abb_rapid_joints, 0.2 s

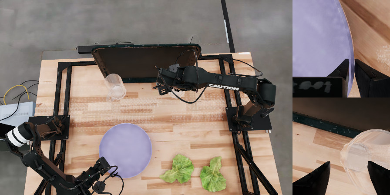R joints -17 101 86 -64 20 55, 169 -129 162, 39 7 -92, 26 -97 3, 46. L joints -56 105 63 -51 -35 -3, -189 214 60, 37 -44 -82, -48 67 -57, 6. Camera -163 6 1003, 30 0 -95, -5 -100 -1
T_ROB_R: MoveAbsJ [-17.1,100.8,86.5,-63.7,20.1,54.8], vmax, fine, tool0;
T_ROB_R: g_MoveTo 45.5;
T_ROB_L: MoveAbsJ [-55.7,104.7,62.8,-51.2,-35.4,-3.5], vmax, fine, tool0;
T_ROB_L: g_MoveTo 6.4;

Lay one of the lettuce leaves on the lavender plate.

T_ROB_R: MoveAbsJ [-11.2,95.3,84.8,-69.9,19.8,52.1], vmax, fine, tool0;
T_ROB_R: g_MoveTo 79.3;
T_ROB_L: MoveAbsJ [-44.6,104.8,63.5,-48.8,-34.7,1.5], vmax, fine, tool0;
T_ROB_L: g_MoveTo 0.0;
